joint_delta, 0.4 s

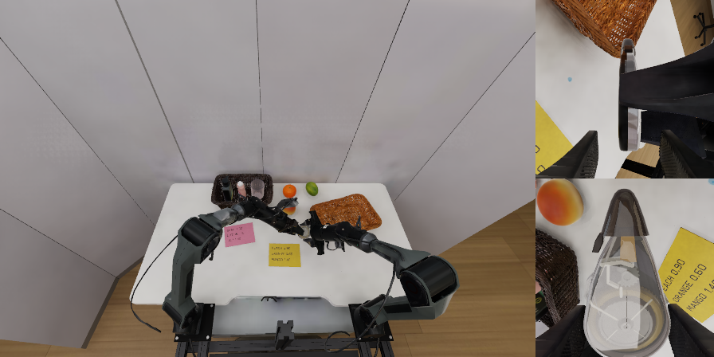R joints 24 83 -36 51 18 52, 282 -118 147, 40 49 -78, -83 -17 -53, 55. L joints -34 119 -76 -70 53 40, 278 -84 158, -17 -79 -59, -39 -49 78, 43. Camera -123 22 972, 64 1 -77, 1 -100 -1

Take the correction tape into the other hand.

R500500500500500500460 L479526487472475517499
